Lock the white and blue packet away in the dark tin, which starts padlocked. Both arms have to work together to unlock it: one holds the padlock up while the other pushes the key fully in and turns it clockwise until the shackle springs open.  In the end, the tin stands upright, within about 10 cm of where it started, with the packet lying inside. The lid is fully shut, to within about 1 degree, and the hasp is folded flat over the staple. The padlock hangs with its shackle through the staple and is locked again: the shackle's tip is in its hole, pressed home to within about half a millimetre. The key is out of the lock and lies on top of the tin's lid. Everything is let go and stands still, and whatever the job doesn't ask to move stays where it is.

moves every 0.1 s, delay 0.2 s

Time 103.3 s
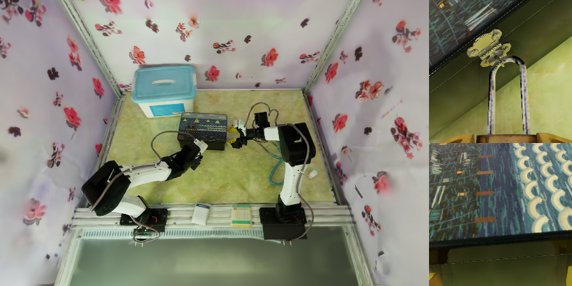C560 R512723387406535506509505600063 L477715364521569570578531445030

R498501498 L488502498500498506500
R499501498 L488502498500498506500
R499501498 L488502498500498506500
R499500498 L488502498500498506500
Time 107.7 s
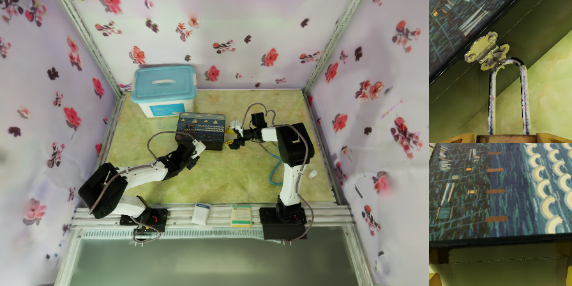C560 R508724385407536505507505600063 L474715365524569569570537439030

R483499491499493505500 L536496486498539491490
R483499490499493505500 L538496483498536490490
R483499490499492505500 L540496481502538493490
R483499489499492505500 L540496480507540496490
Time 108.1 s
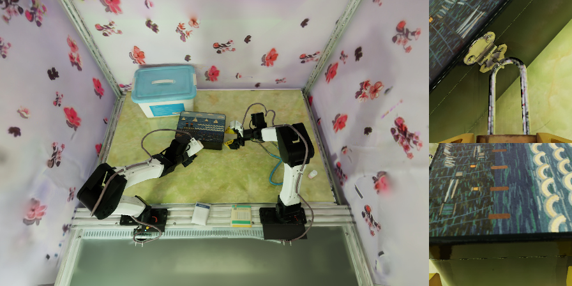C560 R508724385407536505507505600063 L472715368532569565560537430030

R482499489499492505500 L541497479511544498490
R482498488499491505500 L541497478513546499490
R482498488499491505500 L541497478515546499490
R482498488499491506500 L541497477515546499490
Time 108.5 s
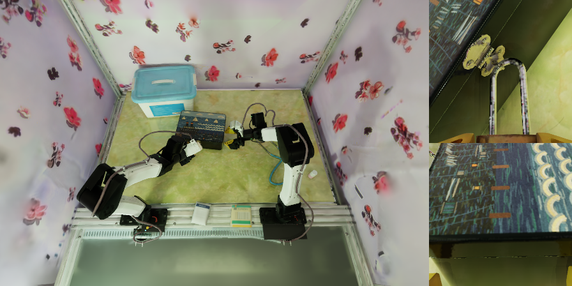C560 R508724385407537505508505600063 L472715369536566565548547426030

R482498488498491506500 L542498475510541496490
R482498488498491506500 L543498474505536494490
R482498488499491506500 L543499473500532492490
R482498488499491506500 L543500473498529491490
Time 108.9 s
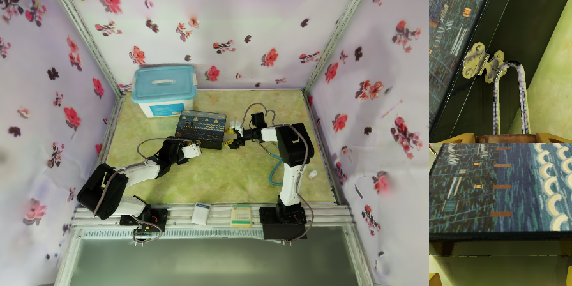C560 R508724385407537506508505600063 L472714369542560568531561427030

R482498488499491506500 L544500472496528490490
R482498488498491506500 L543500472495527490490
R482498488499491506500 L543500472495527489490
R482498488499491506500 L543500472495527489490
